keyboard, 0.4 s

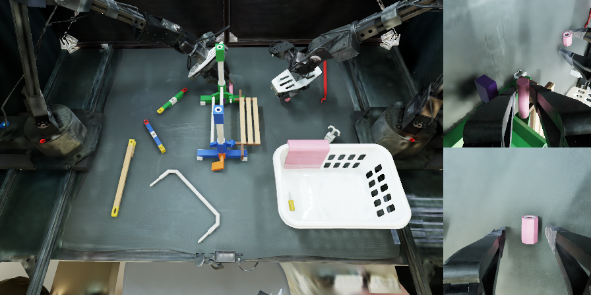R 192 658 560, -13 96 23, 88 1 47, 39. L 10 628 591, 71 68 -16, 69 -72 -1, 12. Camera 674, -2 87 50, 100 2 0

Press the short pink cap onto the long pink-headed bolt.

R> d1 f1 x1 L> x4
